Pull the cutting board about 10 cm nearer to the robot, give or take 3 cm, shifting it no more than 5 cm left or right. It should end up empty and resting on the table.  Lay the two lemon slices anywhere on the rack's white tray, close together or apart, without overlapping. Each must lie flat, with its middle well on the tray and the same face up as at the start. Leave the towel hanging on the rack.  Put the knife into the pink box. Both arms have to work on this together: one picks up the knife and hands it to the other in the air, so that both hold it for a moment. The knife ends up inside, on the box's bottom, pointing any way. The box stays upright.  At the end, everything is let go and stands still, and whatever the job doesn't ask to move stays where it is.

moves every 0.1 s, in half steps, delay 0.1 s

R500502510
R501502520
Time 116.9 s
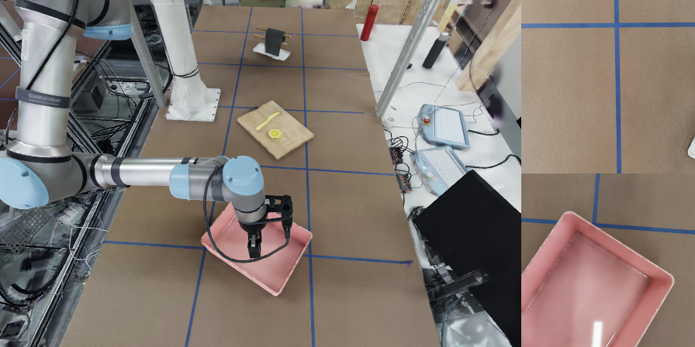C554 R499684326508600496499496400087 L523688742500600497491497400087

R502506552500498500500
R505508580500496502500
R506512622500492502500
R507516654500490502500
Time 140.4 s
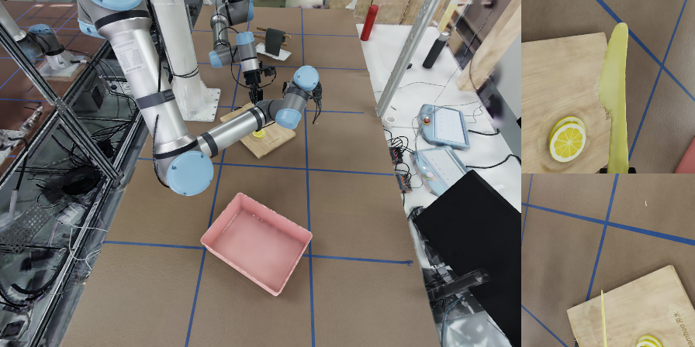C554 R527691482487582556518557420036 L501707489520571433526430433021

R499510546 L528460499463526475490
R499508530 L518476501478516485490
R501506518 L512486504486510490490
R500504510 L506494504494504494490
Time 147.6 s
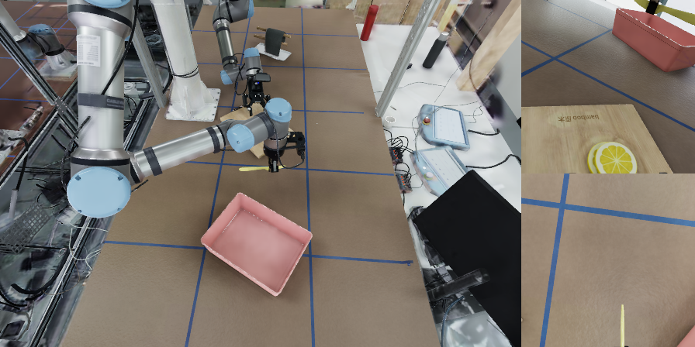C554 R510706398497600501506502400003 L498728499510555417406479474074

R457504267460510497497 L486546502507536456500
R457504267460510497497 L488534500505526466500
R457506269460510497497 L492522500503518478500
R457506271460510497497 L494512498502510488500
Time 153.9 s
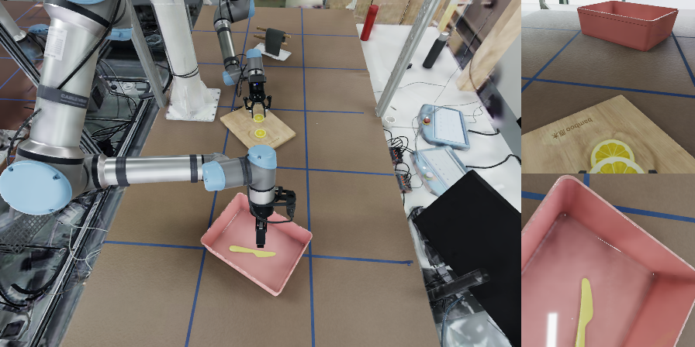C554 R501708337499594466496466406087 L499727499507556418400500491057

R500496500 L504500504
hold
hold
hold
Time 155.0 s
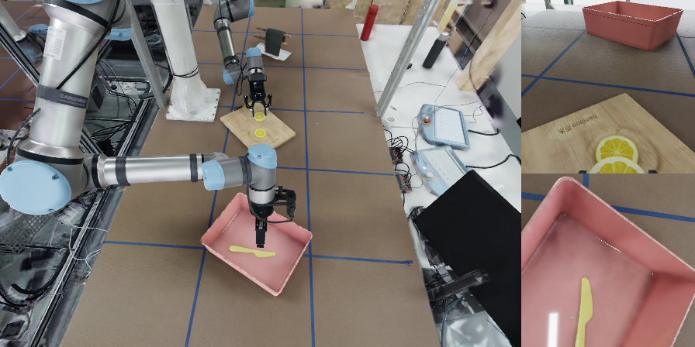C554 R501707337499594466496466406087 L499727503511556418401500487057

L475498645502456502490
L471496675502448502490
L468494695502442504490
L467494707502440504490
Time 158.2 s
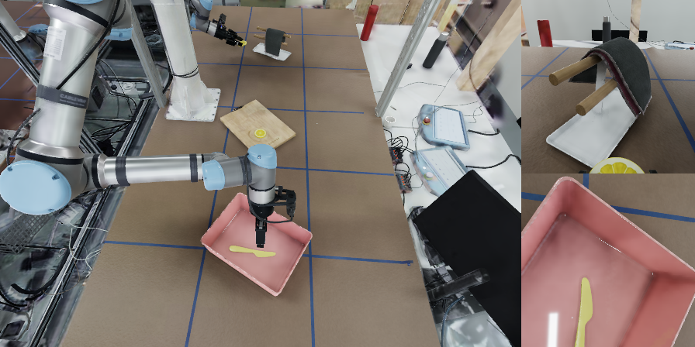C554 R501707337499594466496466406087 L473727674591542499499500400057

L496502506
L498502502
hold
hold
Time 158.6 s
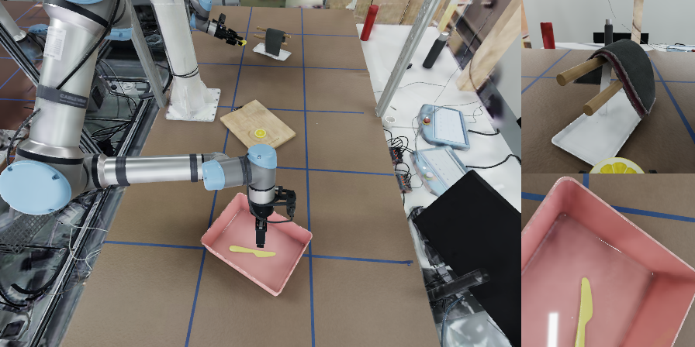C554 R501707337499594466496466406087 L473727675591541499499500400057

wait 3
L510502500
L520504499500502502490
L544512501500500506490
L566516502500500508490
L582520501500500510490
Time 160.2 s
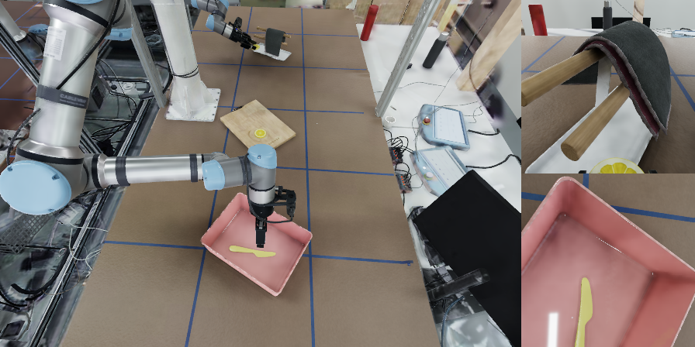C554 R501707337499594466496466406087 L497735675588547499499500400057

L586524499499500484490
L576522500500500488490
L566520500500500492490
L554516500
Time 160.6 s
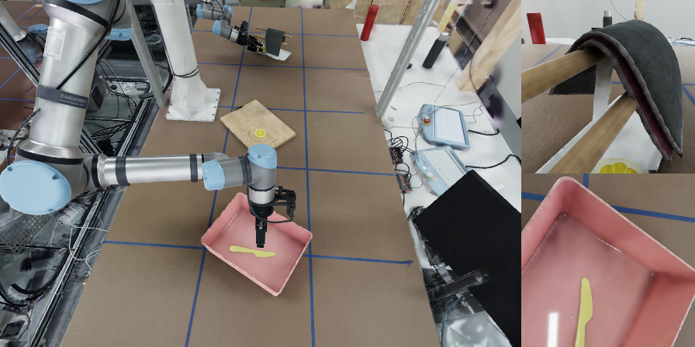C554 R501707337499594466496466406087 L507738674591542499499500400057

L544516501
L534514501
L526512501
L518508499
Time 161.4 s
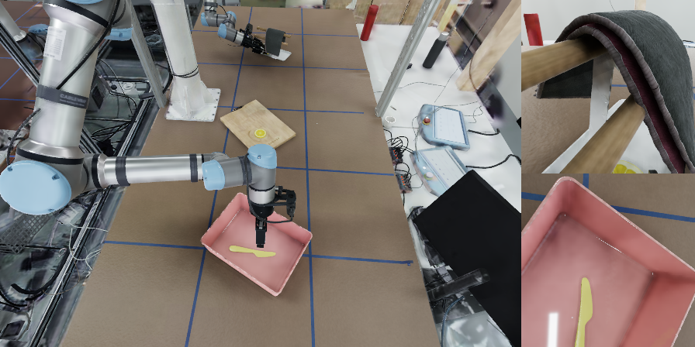C554 R501707337499594466496466406087 L513741674591541499499500400057

hold
hold
L502500502500500500514
L502500502500500500506
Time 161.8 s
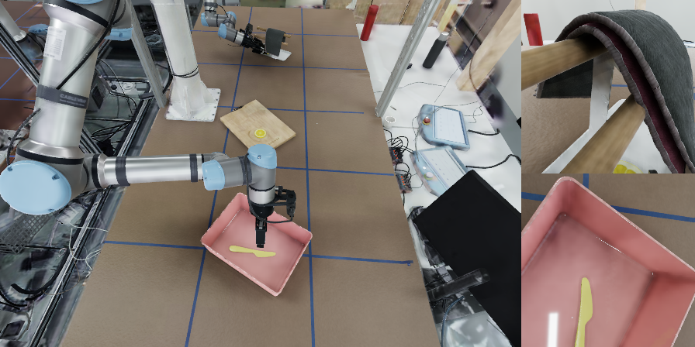C554 R501707337499594466496466406087 L513741674591541499499500400057

L502500502500500500506
L502500502500500500506
hold
hold
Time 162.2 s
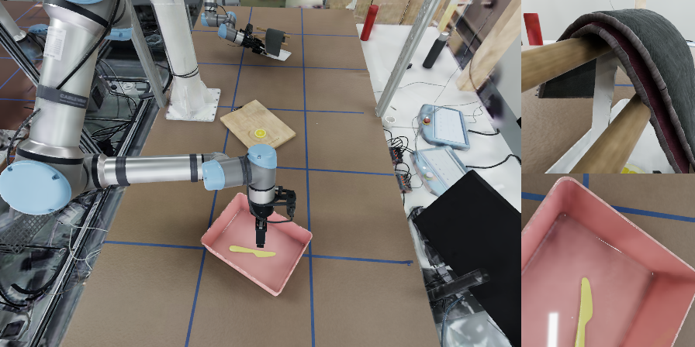C554 R501707337499594466496466406087 L513741674591541499498500400063

hold
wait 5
L494494500
L488490500
L474484499
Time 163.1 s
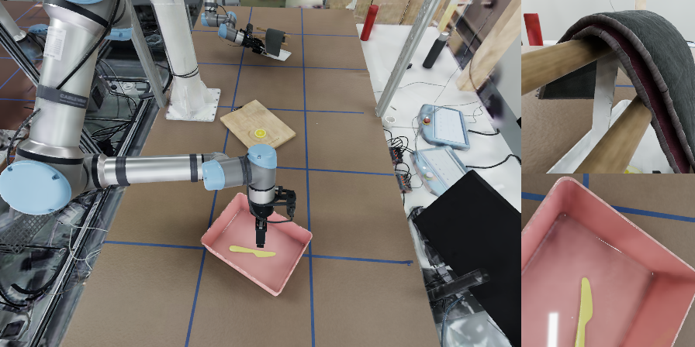C554 R501707337499594466496466406087 L513741674591541499499500400063

L462480501
L446476502500500504500
L434472502500500506500
L414466501500500514500
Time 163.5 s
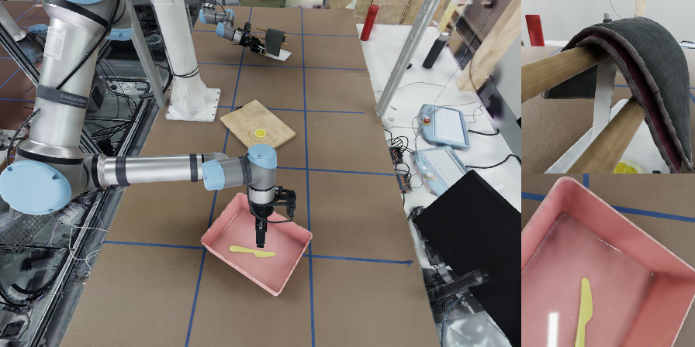C554 R501707337499594466496466406087 L508739675591541499499500400063

L398460501501500520500
L394458501501500516500
L396460503500500508500
L402462501500500498500
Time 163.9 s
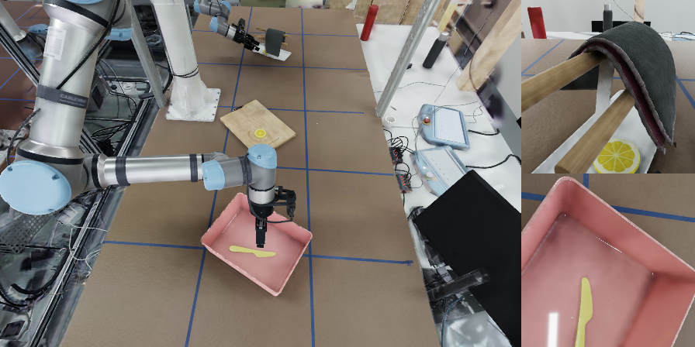C554 R501707337499594466496466406087 L496734675588547499499500400063

L410464499500500492500
L418464491500502488500
L423464484500502486500
L437468462500506488511
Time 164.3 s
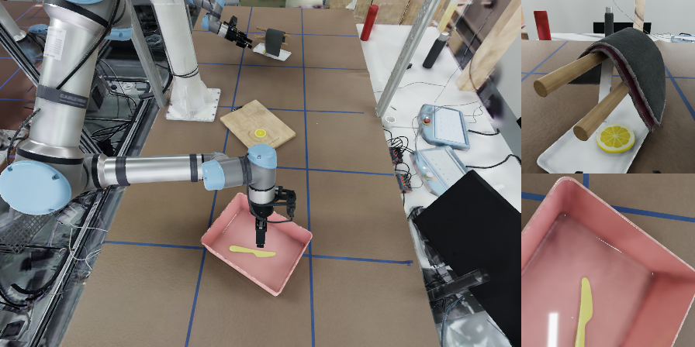C554 R501707337499594466496466406087 L486731675590544500499501400063

L450474440498510494511
L471482403498516498511
L490488370500520502511
L503494352500522504500
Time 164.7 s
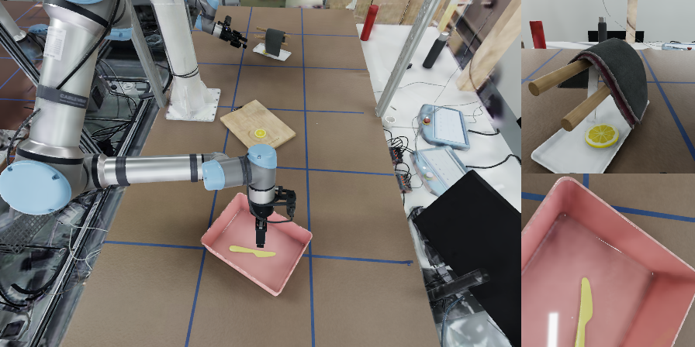C554 R501707337499594466496466406087 L480728667591542495495500400074

L513494344500522506500
L519494341500524506500
L521494341500524504500
L523494339500524504500
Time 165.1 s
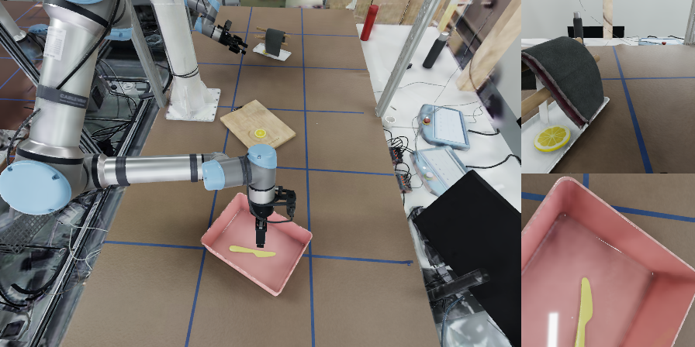C554 R501707337499594466496466406087 L481728648588545487486500401074

L523492339500524504500
L527494325502526506500
L526496311502528506500
L528498297502530506500
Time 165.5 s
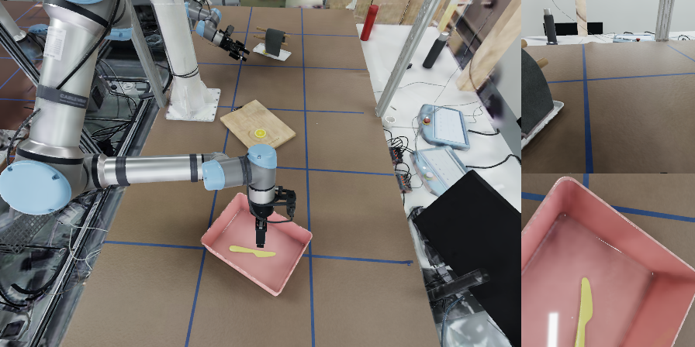C554 R501707337499594466496466406087 L484728628586547479476501403074

L529498287502532506500
L529500281502538506500
L529502277502544506500
L529504275504554506500
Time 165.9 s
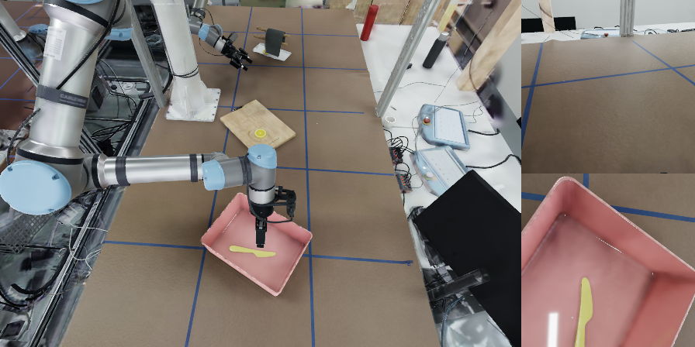C554 R501707337499594466496466406087 L487729602580550468463501407074

L527504273504560506500
L527506273506566506500
L527508273506568504500
L525510275506570504500
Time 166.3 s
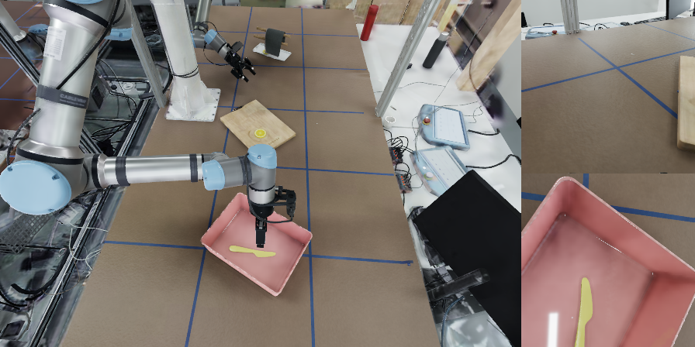C554 R501707337499594466496466406087 L491730575569554451441501419074

L525510275506570504500
L525512277506570504500
L525512277506570504500
L525514279506570504500
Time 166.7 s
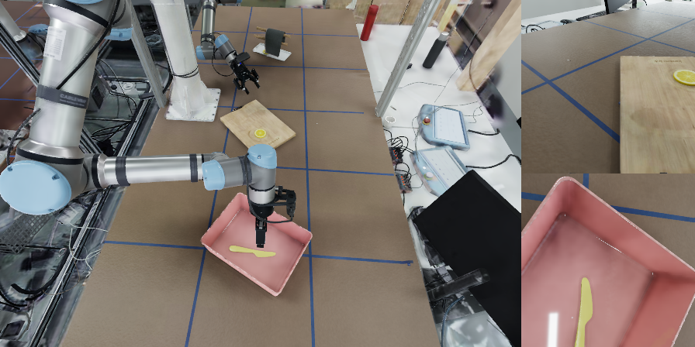C554 R501707337499594466496466406087 L494732548551556435420502439074

L525514279506570504500
L523514285506570504500
L523514291506568506500
L520510313506560504500
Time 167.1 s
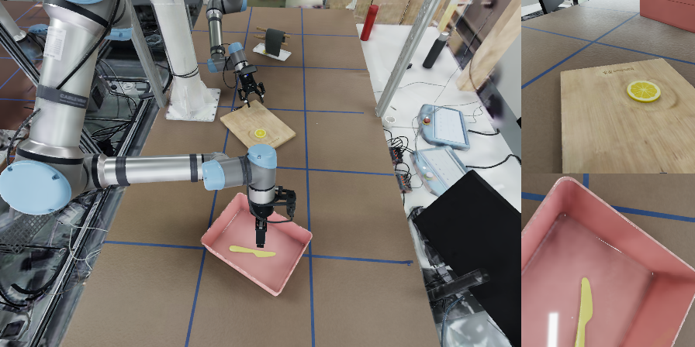C554 R501707337499594466496466406087 L496734522529559425406501465074

L519508335506554504500
L514506373504540504500
L511504406504530502500
L508502440502520502500
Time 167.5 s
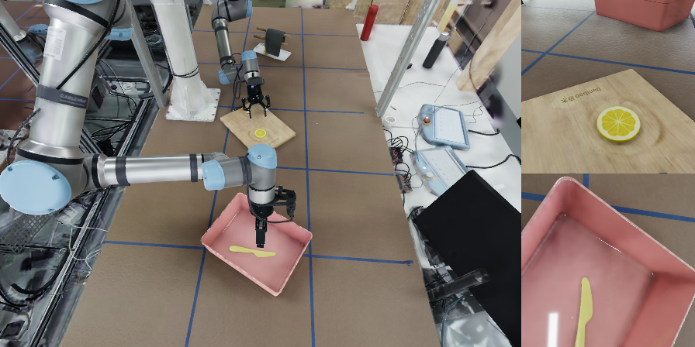C554 R501707337499594466496466406087 L498735503512561422401500485074

L505500464500512500500
L503500482500506500500
L502500492
hold
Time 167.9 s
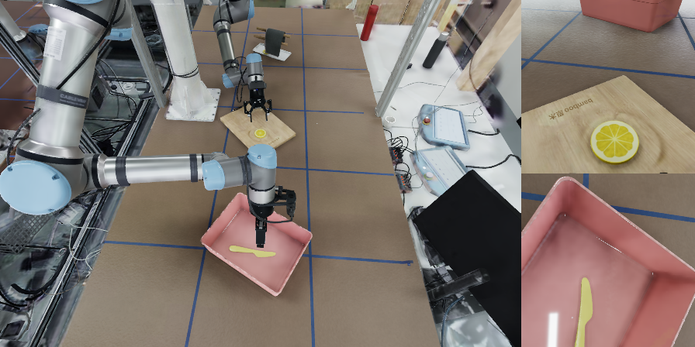C554 R501707337499594466496466406087 L499735499508562422400500490074

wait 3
L500502492
L501504484
L503508464
L506514444
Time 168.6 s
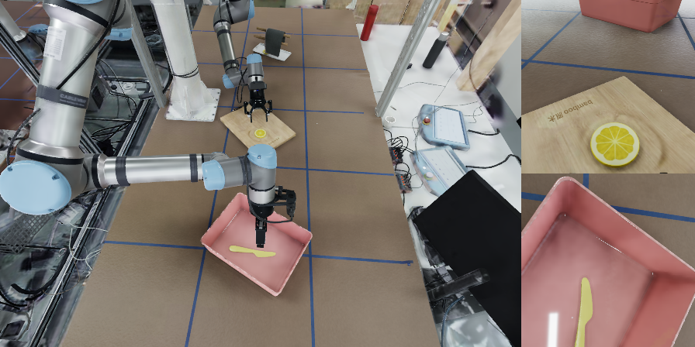C554 R501707337499594466496466406087 L499736498508562422400500490074

L508518430
L507520420
L504520430
L502518442
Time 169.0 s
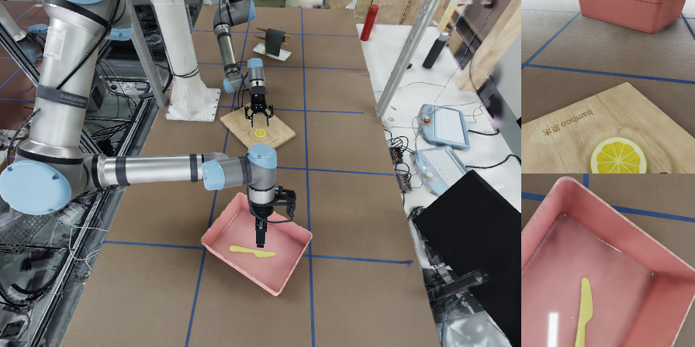C554 R501707337499594466496466406087 L501738489508562422400500490074

L499518458
L499516470
L497512480
L498508488
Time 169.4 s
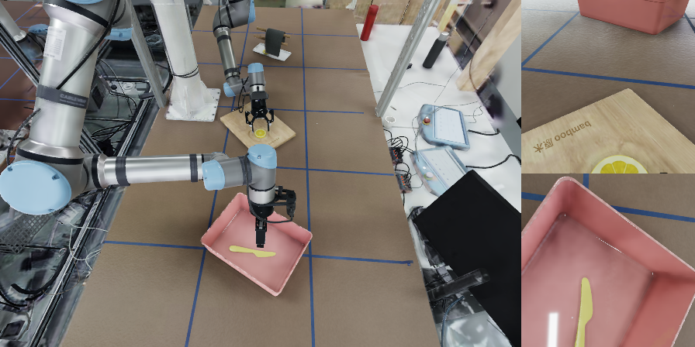C554 R501707337499594466496466406087 L501740485508562422400500490074

L496506492
L496504496
L496502498
hold
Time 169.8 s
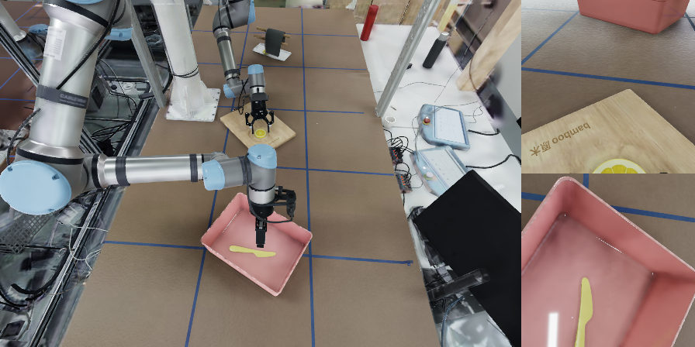C554 R501707337499594466496466406087 L501740484508562422400500490074

hold
hold
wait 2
L500500502500500500460
L500502502500500500460
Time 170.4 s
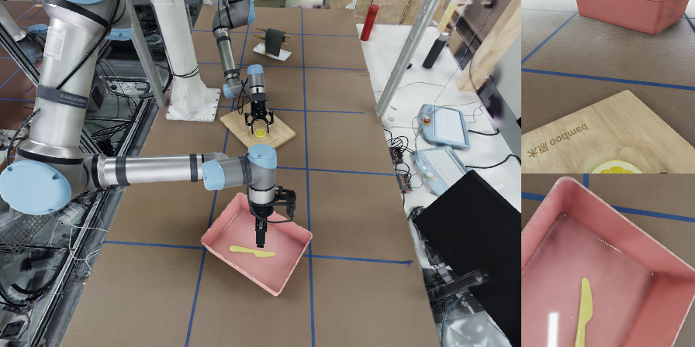C554 R501707337499594466496466406087 L501740483508561421400500490074

L500502502500500500460
L500502502
L500502502500500500460
L500502502500500500460
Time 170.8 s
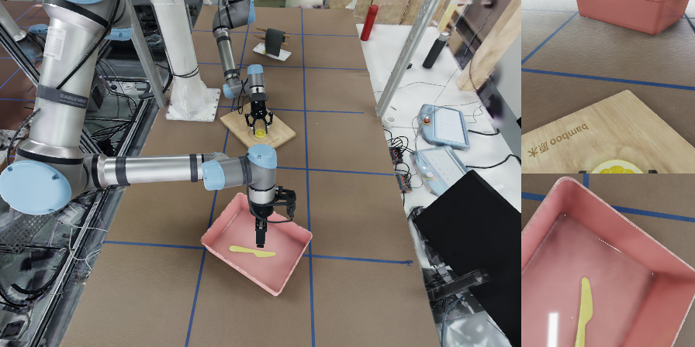C554 R501707337499594466496466406087 L501740483508561421400500490057

L500502502500500500460
L500502500500500500460
hold
hold
hold
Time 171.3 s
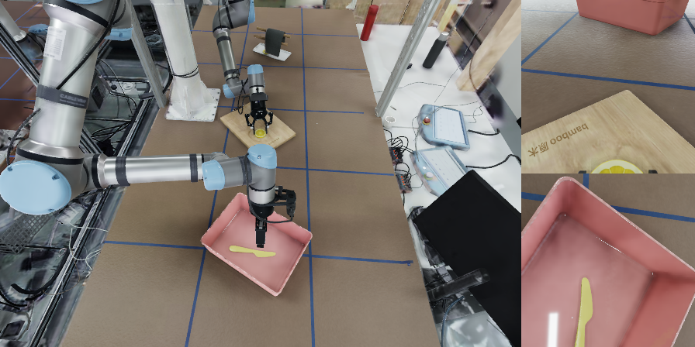C554 R501707337499594466496466406087 L501740484508561421400500490057

hold
L500496500
L500492500
L500476504
L500462506
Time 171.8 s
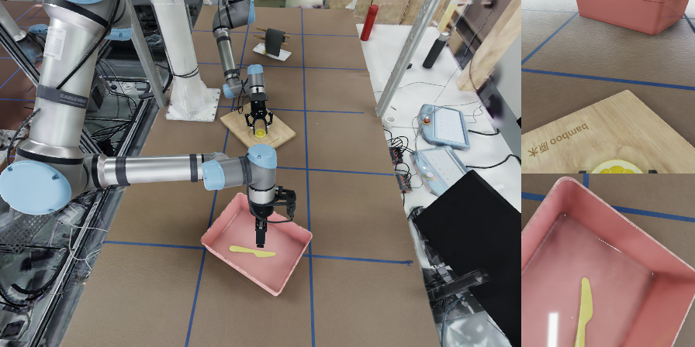C554 R501707337499594466496466406087 L500740484508561422400500490057

L503452522
L507446538
L510446564
L511448586
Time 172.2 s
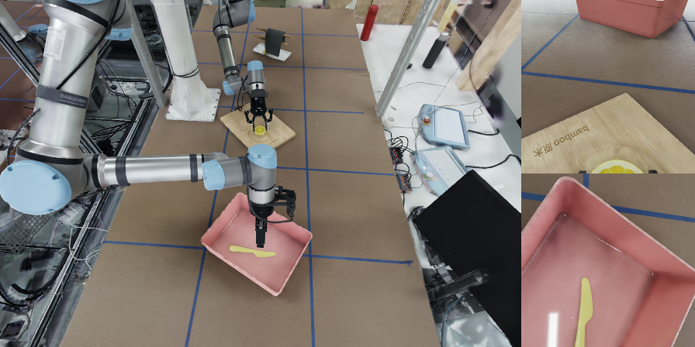C554 R501707337499594466496466406087 L500735487508562422400500490057

L511456582
L508462574
L508472550
L505480530
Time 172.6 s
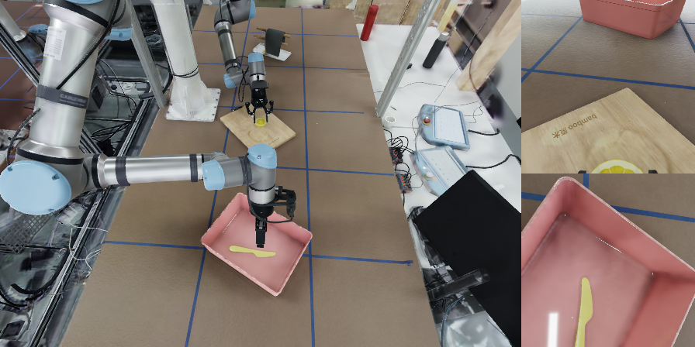C554 R501707337499594466496466406087 L501731497508562422400500490057

L505486516
L504490506
L504492502
L502494500
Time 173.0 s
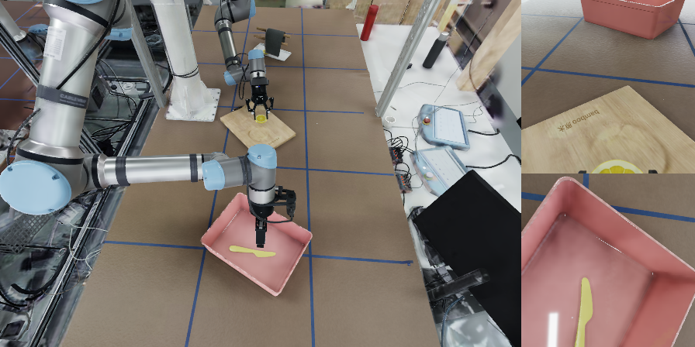C554 R501707337499594466496466406087 L501730499508561422400500490057

L502496498
hold
hold
hold
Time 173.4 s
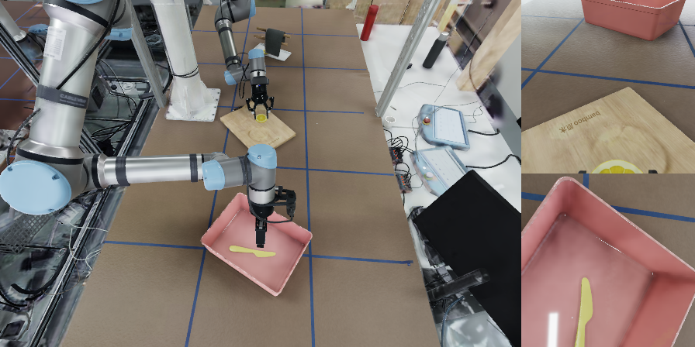C554 R501707337499594466496466406087 L502729499508561421400500490057

hold
L498500508500498500490
L497500518500494500490
L494498548500486500490
L488498576500478500490
L482498617498468498490
L479496649498458498490
